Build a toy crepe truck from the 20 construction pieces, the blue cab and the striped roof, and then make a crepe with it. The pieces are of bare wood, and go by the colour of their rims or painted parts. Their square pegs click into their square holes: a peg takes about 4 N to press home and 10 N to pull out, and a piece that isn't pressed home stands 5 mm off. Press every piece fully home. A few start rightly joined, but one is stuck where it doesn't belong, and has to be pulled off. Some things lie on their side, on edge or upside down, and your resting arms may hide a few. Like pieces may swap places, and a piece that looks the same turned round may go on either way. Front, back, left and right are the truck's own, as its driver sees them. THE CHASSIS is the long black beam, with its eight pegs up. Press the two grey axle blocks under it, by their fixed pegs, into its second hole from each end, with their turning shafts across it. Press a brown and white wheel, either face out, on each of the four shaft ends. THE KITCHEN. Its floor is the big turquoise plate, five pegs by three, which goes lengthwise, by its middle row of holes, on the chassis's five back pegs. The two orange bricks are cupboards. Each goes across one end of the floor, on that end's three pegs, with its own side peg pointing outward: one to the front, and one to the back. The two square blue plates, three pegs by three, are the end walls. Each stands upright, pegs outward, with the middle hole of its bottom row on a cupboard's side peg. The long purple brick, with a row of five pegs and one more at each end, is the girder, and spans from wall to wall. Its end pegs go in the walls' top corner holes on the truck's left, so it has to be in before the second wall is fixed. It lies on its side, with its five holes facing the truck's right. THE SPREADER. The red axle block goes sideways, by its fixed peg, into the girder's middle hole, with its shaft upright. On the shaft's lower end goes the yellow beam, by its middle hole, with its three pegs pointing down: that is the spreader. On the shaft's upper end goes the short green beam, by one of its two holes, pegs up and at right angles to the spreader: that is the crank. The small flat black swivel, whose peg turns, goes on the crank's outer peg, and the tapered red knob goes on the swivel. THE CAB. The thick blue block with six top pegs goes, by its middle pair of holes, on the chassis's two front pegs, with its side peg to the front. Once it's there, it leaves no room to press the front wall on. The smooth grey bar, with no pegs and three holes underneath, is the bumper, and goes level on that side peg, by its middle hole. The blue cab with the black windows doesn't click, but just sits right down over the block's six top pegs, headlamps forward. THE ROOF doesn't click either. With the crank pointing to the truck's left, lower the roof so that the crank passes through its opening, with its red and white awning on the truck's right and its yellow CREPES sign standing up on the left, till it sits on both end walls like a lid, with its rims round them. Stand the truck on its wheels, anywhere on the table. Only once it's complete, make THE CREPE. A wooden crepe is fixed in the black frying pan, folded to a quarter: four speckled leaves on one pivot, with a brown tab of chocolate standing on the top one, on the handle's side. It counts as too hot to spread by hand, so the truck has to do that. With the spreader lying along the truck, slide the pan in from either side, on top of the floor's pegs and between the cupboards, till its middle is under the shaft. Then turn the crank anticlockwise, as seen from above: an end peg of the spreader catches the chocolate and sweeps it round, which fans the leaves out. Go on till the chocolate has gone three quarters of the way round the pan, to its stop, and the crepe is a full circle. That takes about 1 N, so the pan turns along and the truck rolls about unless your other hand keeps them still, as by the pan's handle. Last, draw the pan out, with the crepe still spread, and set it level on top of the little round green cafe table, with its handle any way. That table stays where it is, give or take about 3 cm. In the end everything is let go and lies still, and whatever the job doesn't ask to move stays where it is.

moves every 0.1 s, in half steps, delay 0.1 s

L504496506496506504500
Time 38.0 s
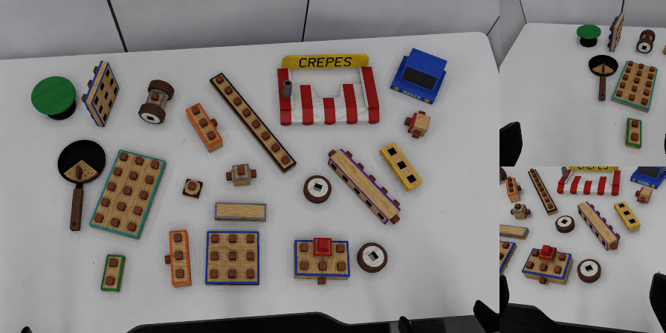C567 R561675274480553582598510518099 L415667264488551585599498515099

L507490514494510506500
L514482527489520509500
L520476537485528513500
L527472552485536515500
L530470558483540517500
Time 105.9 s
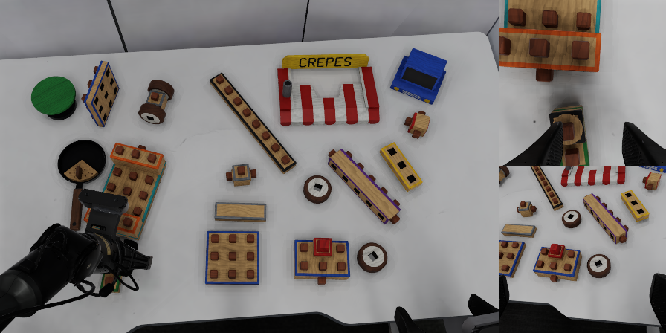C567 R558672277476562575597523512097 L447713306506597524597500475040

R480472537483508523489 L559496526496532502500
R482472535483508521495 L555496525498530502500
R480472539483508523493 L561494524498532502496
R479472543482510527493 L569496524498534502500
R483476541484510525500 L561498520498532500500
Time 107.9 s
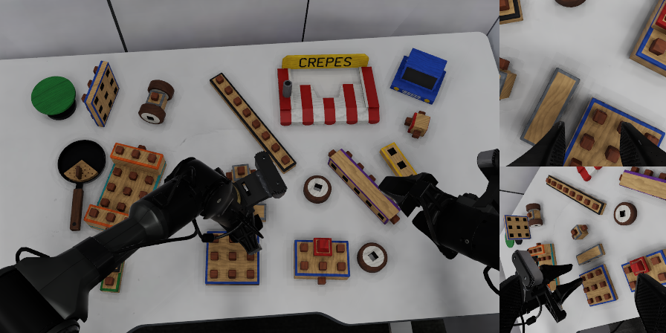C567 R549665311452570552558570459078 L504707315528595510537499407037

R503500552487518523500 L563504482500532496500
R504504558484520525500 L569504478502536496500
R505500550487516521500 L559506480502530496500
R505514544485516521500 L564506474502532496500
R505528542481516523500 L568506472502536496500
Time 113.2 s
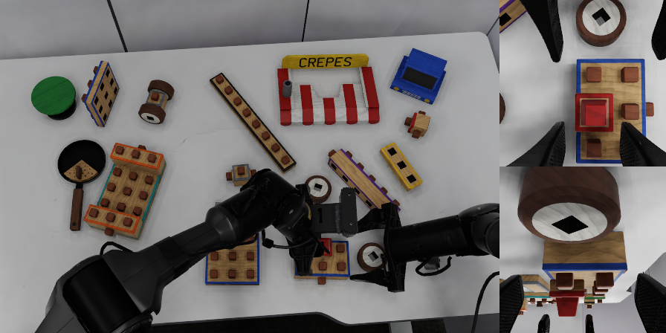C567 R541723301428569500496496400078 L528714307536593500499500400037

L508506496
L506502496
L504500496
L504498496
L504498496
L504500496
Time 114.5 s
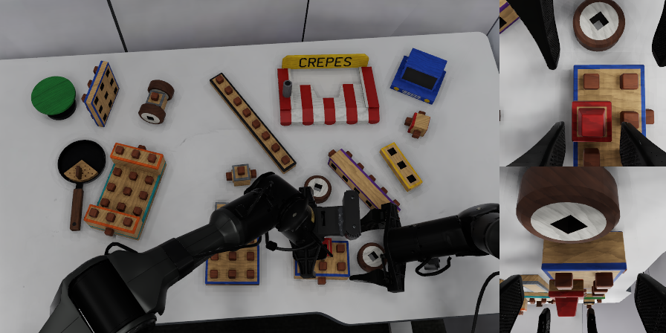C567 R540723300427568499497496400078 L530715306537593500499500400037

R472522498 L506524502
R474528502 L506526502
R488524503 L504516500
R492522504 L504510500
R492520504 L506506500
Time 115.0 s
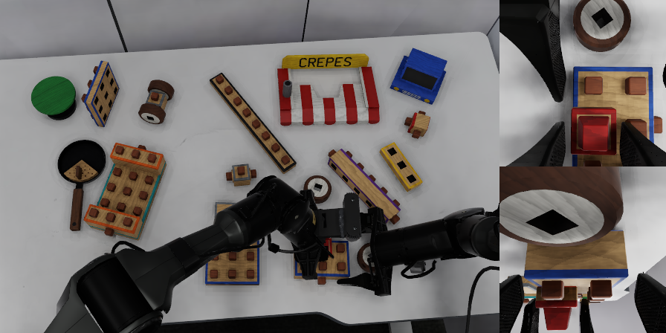C567 R535726300426567499498496400078 L530719306536593499500499400037

R490522503 L506506500
R490522503 L506508498
R496518502 L504506498
R496516502
R494518502
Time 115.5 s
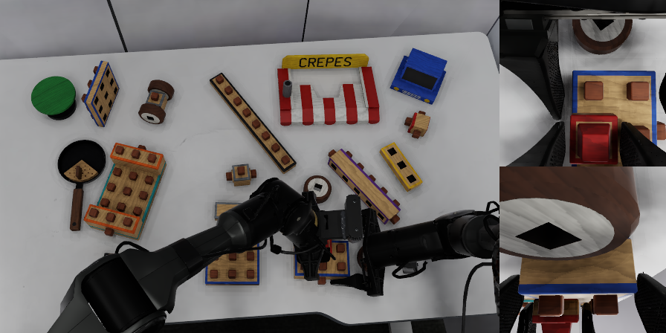C567 R533729300426567499498496400078 L531721306537593499500500400037

R494518500
R498514500
R502510500
R504508500
R504508500
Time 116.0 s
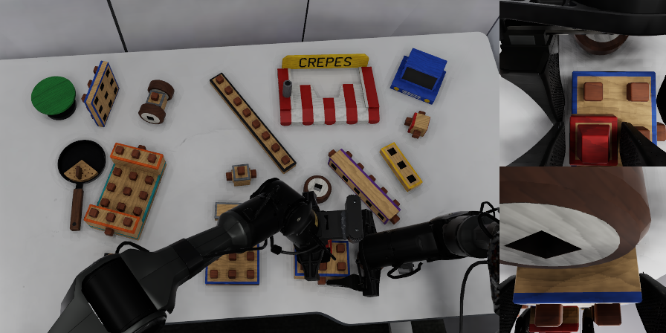C567 R532729300426567499498496400078 L531721306537593499500500400037

R504508500500500496460 L500498500500500500463
R504508500500500496460 L500498500500500500463
R502506500500500498460 L500500500500500500470
R502504500500500498460 L498500500500500500470
R502504500500500498460 L500498500500500500470
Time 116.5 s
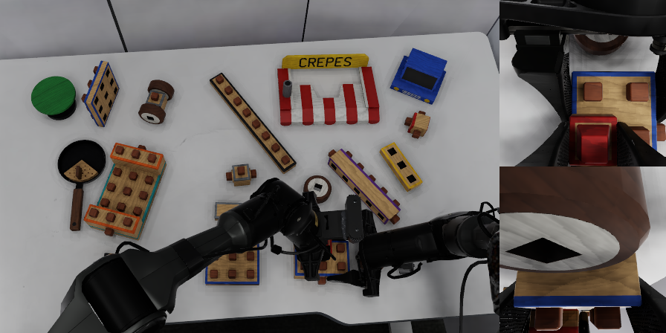C567 R532730300427568499497496400063 L531721306537593499500500400031

R502504500
R502504500
R502504500
R502504500
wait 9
R504512496496500496490 L508474506504500494490
R509518491495500492490 L517448513509500489490
R511524487491502489490 L523422517513500485490
R513530483489502487490 L529398522515498479490
R517534483489502485490 L533386522517498477490
R521536485489502485490 L536374526520498473490
R521536485489502485490 L537370524520498473490
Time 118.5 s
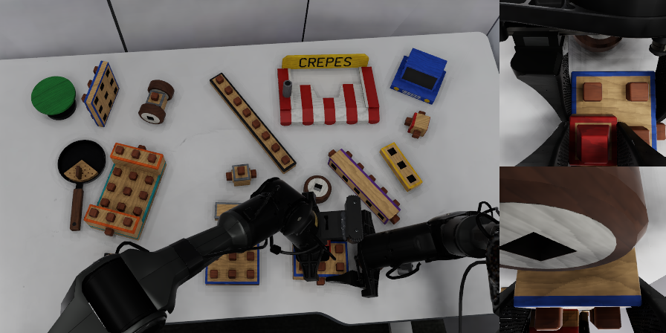C567 R531730300427568498498495400063 L532717306537593500499501400031

R521534487489502485490 L537366524520498473490
R519530489491502487490 L525416516511498483490
R517528491493502488490 L498488500498498500490
R512518497496502492490 L485520491491498509490
R510510501500502496490 L483524489491498511490
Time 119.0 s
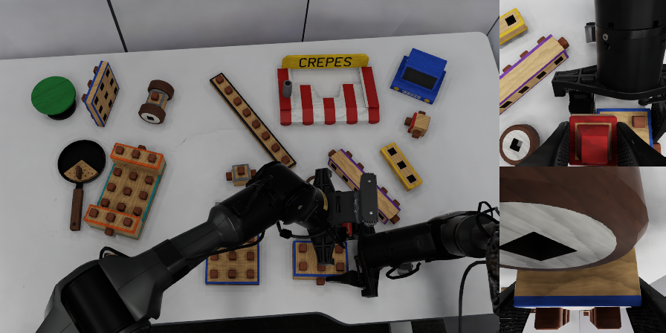C567 R531730300427568498498495400063 L536702309546588506499508400031

R506504504502500498490 L483524491491498511490
R504500506502500500490 L484520493493500510490
R504502504 L484520495493500510490
R504502502 L482522495493500512490
R506504502 L482524497493500512490
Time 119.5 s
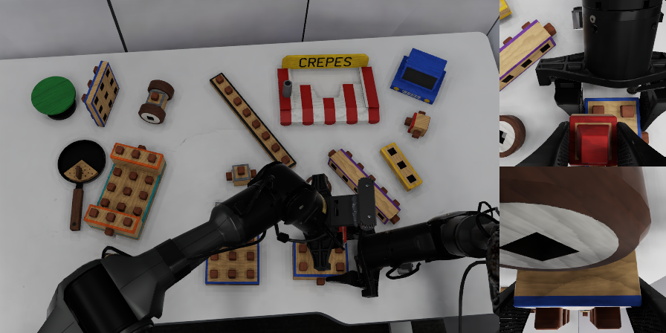C567 R532730300427568498498496400063 L534704307542591502498503400031

R506504502 L480524497493498514490
R506504502 L482520499495498512490
R506504502 L484516501498498508490
R504504502 L488512503
R504504502 L490512503
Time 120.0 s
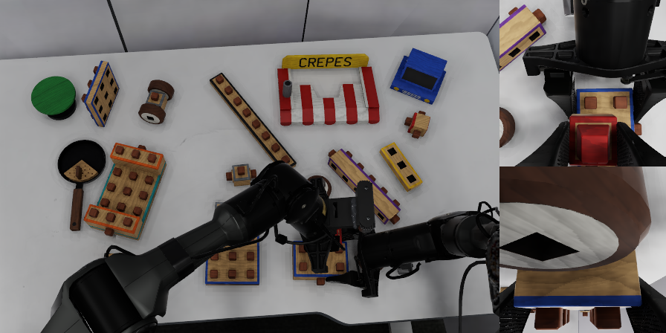C567 R532730300427568498498496400063 L533705306539592500498500400031

R504504502 L490512503
R504504502 L490512503
R504504502 L490510503
R504504502 L494508504
R504504502 L496506504
R504504502
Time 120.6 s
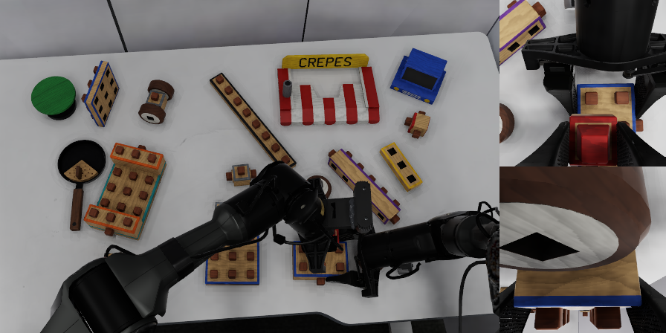C567 R532730300427568498498496400063 L532706306537593500499500400031

R504504502
R504504502
R504504502
R504504502
R504504502500502498515
R504504502500502498515
R504502500500502500512
R498492500
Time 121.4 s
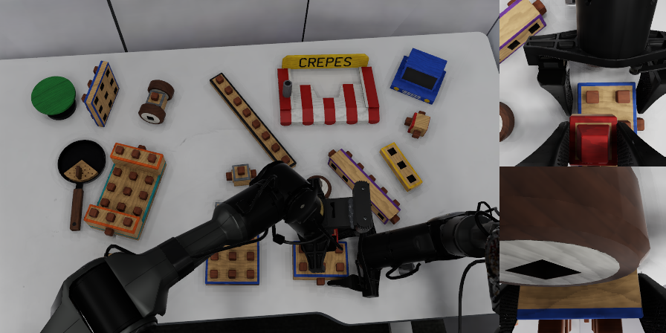C567 R533732300429570499498496400077 L532707306537593500499500400031

R496490500
R496490500
R496490500
R506482500
R518474499
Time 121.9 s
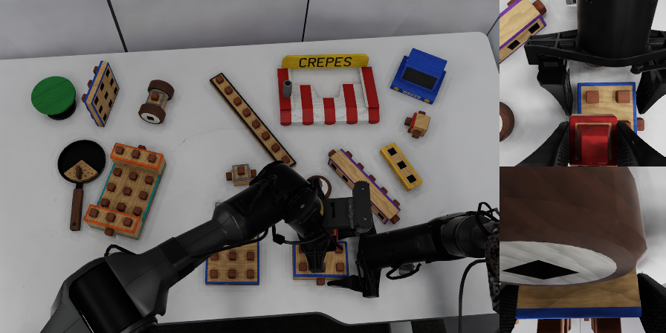C567 R533730300427568500497496400077 L532707306537593500499500400031

R534462498
R546452497
R534466498
R518480501
R506492502
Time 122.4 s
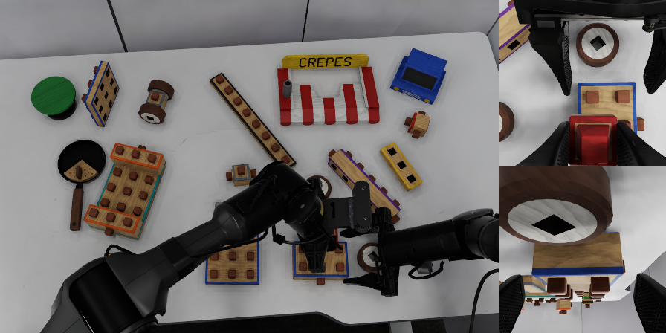C567 R539724299426568499497495400077 L532707306537593500499500400031

R504496504
R504496504
R504496506
R504498504
R502498502
hold
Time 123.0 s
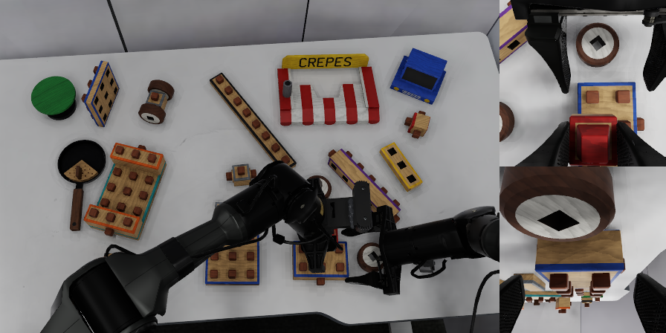C567 R539724300427568499497496400077 L532707306537593500499500400031

hold
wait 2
L487500509500492502490
L473498516500486504490
L450498529500474504490
L436490538500466504490
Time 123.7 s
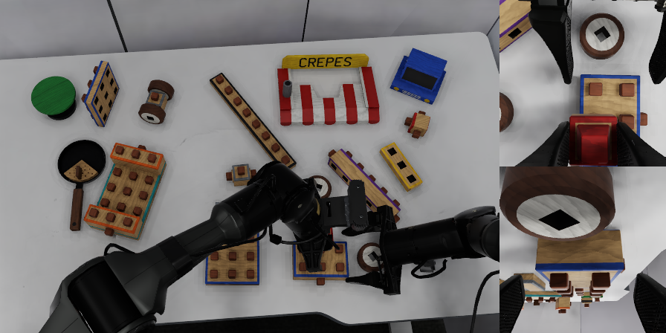C567 R539723300427568499497496400077 L526709309534594501508499400031

L425484541502460502490
L421484541504458502490
L440486530504468502490
L438486526504468502490
L432486524502466502490
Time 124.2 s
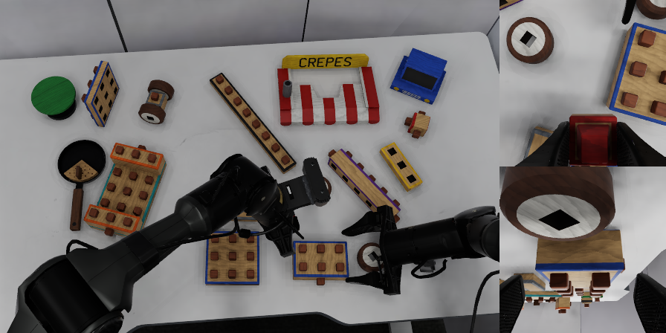C567 R539723300427568499497496400077 L513708315529595510531500405031

L439488520502468500490
L435488520504468500490
L427490518504466500490
L435490516504470500490
L431490514504468500490
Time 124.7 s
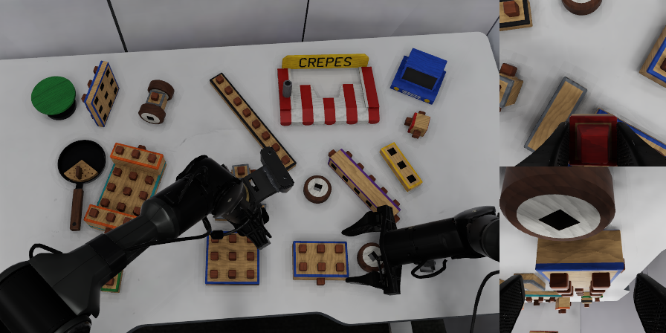C567 R539723300427568499497496400077 L497708319523596517555502416031

L427490512504466500490
L433490508504468498490
L430492506504468498490
L424494501506466498490
L432494500506470498490
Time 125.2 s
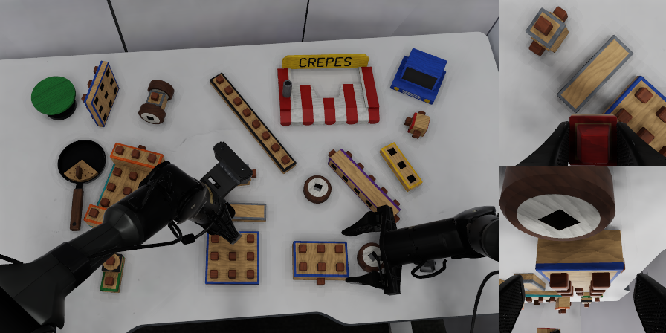C567 R539723300427568499497496400077 L482708320518596522572503430031

L430496498506468498490
L426496493506466498490
L430496494504468498490
L429498488504468496490
L427500483506468496490
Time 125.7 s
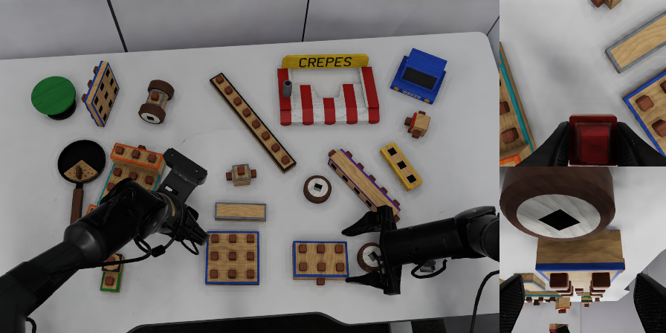C567 R539723300427568499497496400077 L465709317511595528587504451031

L431500484506470496490
L431502480506468496490
L429504474506466496490
L435504474506468496490
L438506470506470494490
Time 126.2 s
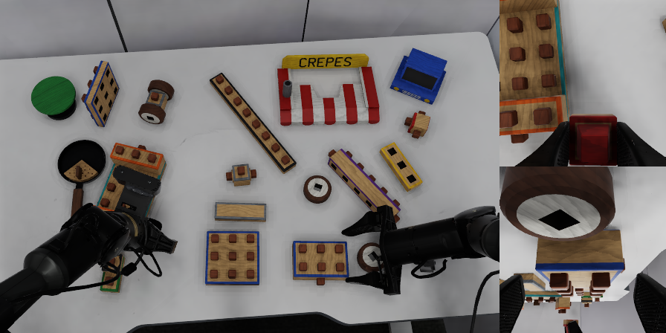C567 R539723300427568499497496400077 L450711311505595532596504473031

L446506473506474494490
L454506473506476494490
L461504480504480496490
L475500488504488496490
L483502491504492498490
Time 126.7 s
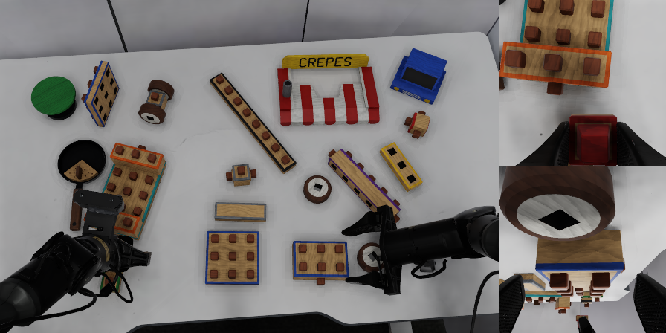C567 R539723300427568499497496400077 L441713306502594534599502488031

L486506493504494498490
L488508493504494498490
L490508493504494498490
L490506495504494498490
L490506495504496498490
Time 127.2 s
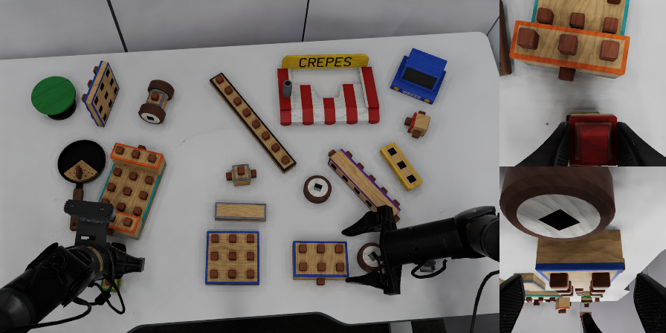C567 R539723300427568499497496400077 L439716304501594535600501492031

L490506495504496498490
L492502496
L496498500
L500496502
L500496502
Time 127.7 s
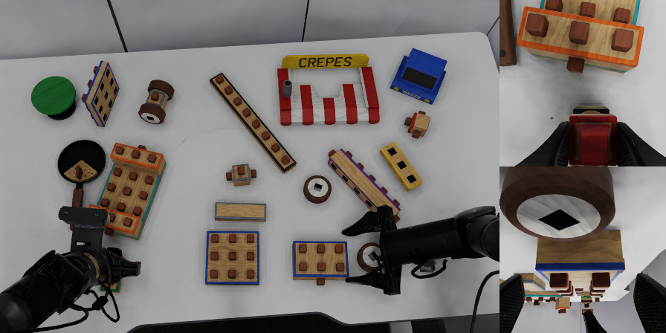C567 R539723300427568499497496400077 L437717303501593536600501494031

L500496502
L500496502
L500496502
hold
hold
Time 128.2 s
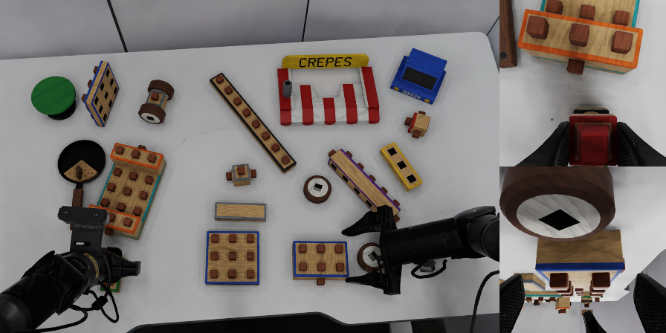C567 R539723300427568499497496400077 L437716303502593536600501494031

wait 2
L500504500498500500490
L498508498
L498508498
L500510498
L500510498
L500510498
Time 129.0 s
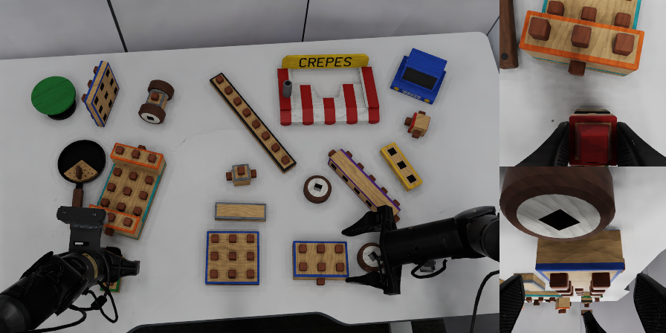C567 R539723300427568499497496400077 L437717303502593537600500494031

L500510498
L500508498
L498508496
L498508496
L500506498
hold
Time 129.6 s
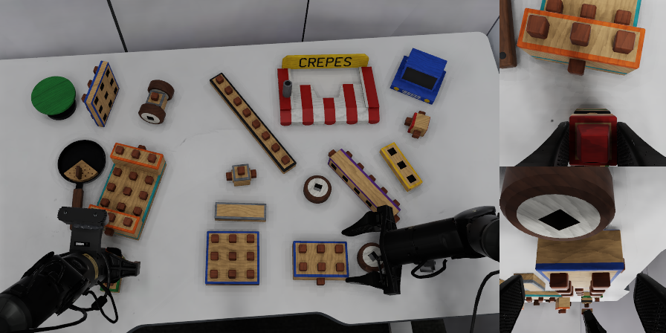C567 R539723300427568499497496400077 L437718303502593536600501494031

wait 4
L500500500
hold
L500502500
hold
L500502500
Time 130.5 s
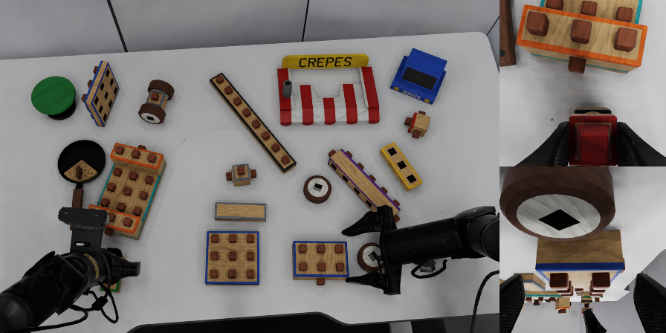C567 R539723300427568499497496400077 L437718303502593536600501494031

L500502500
L500504498
L500504498
L500506498
L500506498
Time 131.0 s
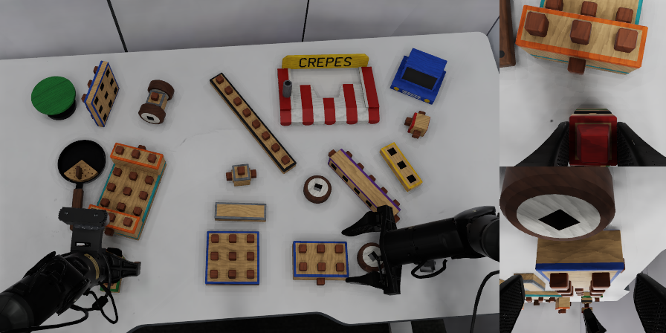C567 R539723300427568499497496400077 L437718303502593536600500494031

L500506498
L498508498
L498508498
L500506498
hold
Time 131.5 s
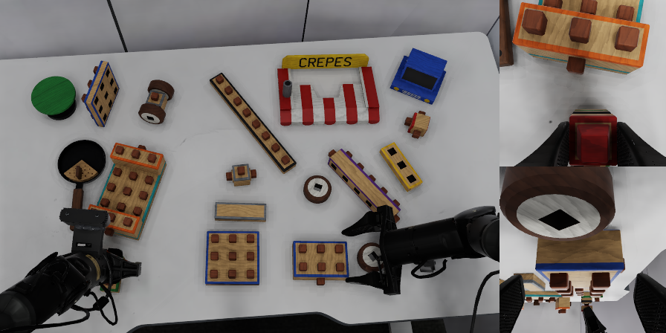C567 R539723300427568499497496400077 L437719303502593536600500494031

hold
hold
L497512490496500502490
L493522484492500502490
L491526479490498503490
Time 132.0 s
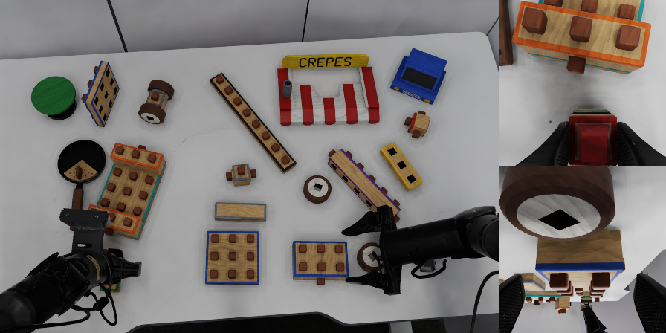C567 R539723300427568499497496400077 L437720303502593536600500494031

L489530475488498505490
L488524475490498505490
L489520477490500503490
L489520477490500505490
L489520477490500505490
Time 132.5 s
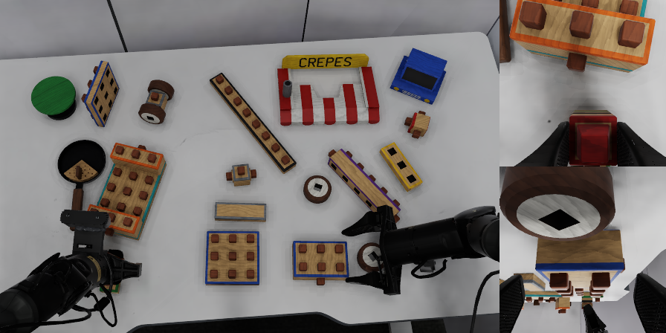C567 R539723300427568499497496400077 L437721303502593535600500494031

L491520477490500503490
L493512486494500504490
L496506494498500502490
L498502498500500500490
L500498502
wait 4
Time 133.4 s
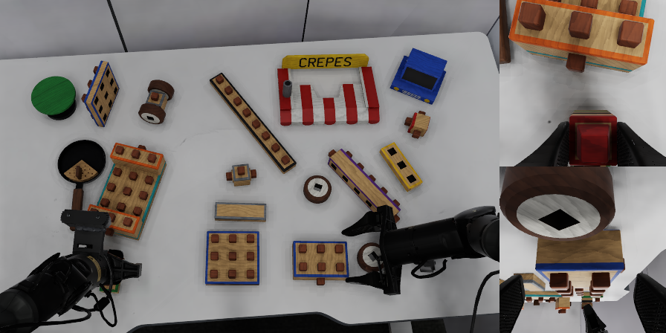C567 R539723300427568499497496400077 L437721303502593536600501494031

L500500500500500500516
L500500500500500500516
L500500500500498500513
hold
hold
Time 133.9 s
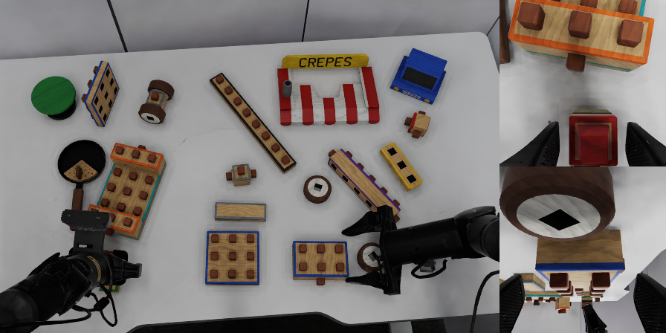C567 R539723300427568499497496400077 L437721303502594535600501494045

hold
hold
L498486494
L499472488
L499450482
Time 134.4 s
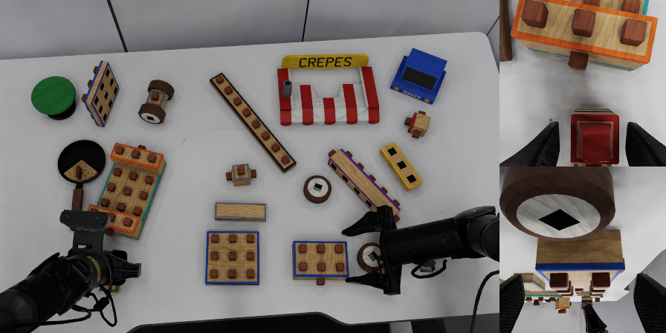C567 R539723300427568499497496400077 L436720302501594535600501495045

L501436476
L503452482
L503474488
L504490494
L504494498
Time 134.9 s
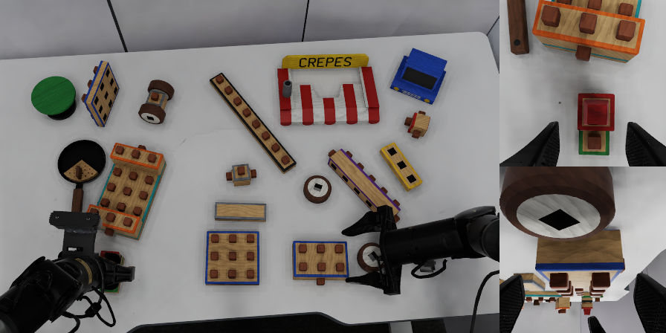C567 R539723300427568499497496400077 L436713299500594535600501496045

L504494500
L504494500
L504496500
L504498500
hold
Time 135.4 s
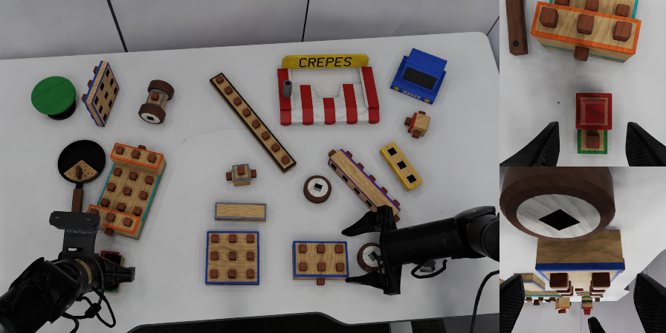C567 R539723300427568499497496400077 L436712299501594535600501495045

hold
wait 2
R498494496504494496500 L505494508500494496500
R496486492508488495500 L511490515500490492500
R495478488515482491500 L520482525499480486500
R491472481519476489500 L526480534497472482500
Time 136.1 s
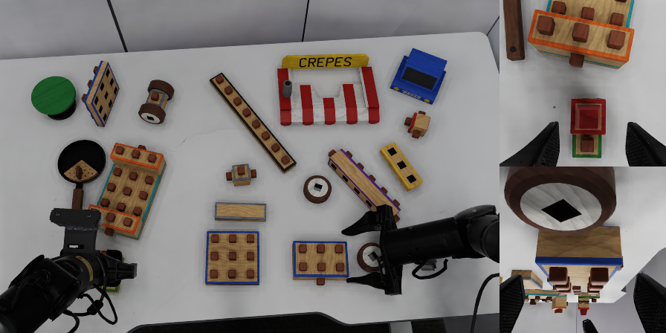C567 R539721299429570499502501400077 L438710301503593537600497498045

R489466475523472487511 L532478538495466478500
R490464469525470486511 L535478542494462474500
R492466463525468486512 L538480540492460473500
R494470462525466484508 L538484538490460473500
R496480468523464483508 L536492532486460475500
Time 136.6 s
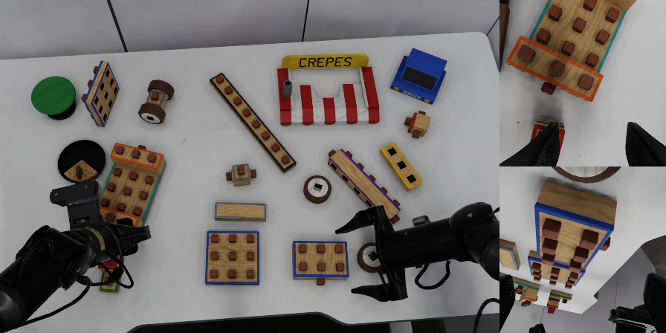C567 R538713295436577499525519405094 L445704311511592537595480523045

R496486472519462481505 L536500526482462475500
R497496480515462481500 L539508522480462475500
R501498490515460479500 L539512520477462477500
R500498498515460479500 L539514518477462477500
R500498502515460479500 L539514518475464476500
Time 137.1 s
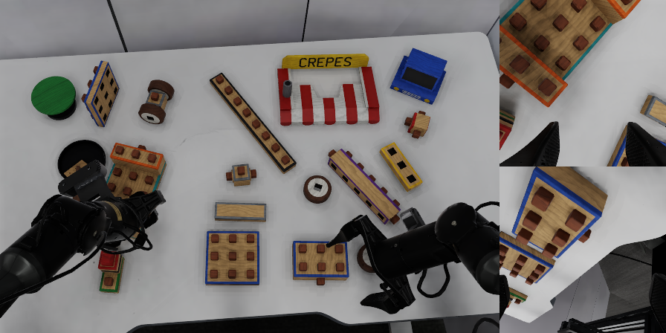C567 R538712291449586492554525419099 L453704317518594530581468550045

R502498506515460479500 L543514519475464476500
R501496510517460477500 L543514519475464476500
R501496512517460477500 L543514521475464476500
R499496514517462477500 L543514521473464476500
R499494518519462479500 L545514521473464476500
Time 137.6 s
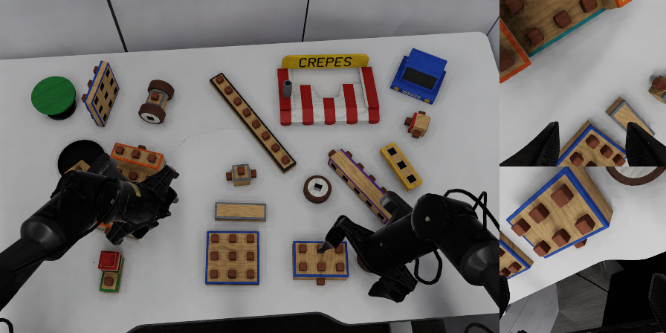C567 R538710294466594491580523444099 L463706322529593521558466574045

R497492520519462479500 L545514519471464478500
R494496526517462477500 L545516519471464478500
R490498529517462477500 L545516517469464478500
R486512537514462475500 L545520513469466480500
R479522543510462475500 L543526511467468480500
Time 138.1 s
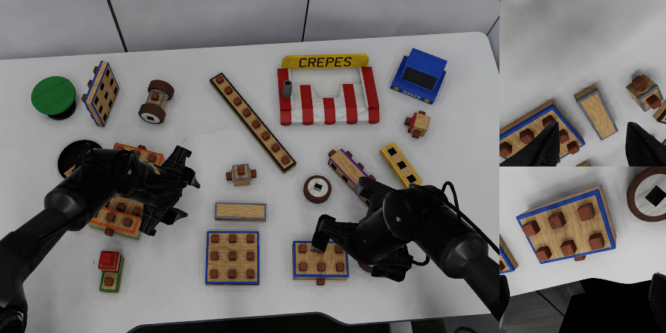C567 R536709300483599495595515472099 L472708326539591513532473591045

R473536548506462472500 L542532507465468482500
R471540548506464472500 L540536502465470484500
R480532533503474480500 L526528500473478488500
R485534523503482486500 L522526499475482490500
R489536517503488490500 L522524497477482491500
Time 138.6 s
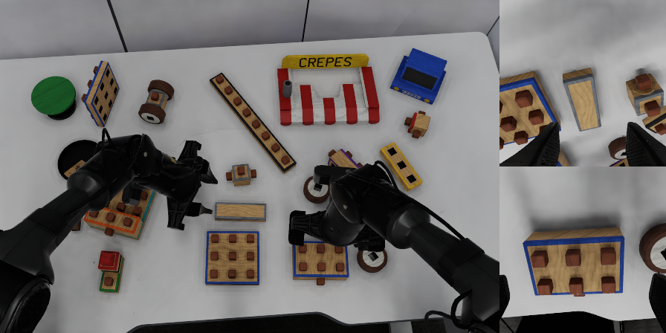C567 R532716307500600495600500492099 L479713327546588504514488598045

R487538515502490492500 L520524499477482491500
R489528515504494496500 L514520499482486495500
R489516515506496500500 L512520499486490497500
R491508513 L510522497488492497500
R491506511 L510524495490494497500
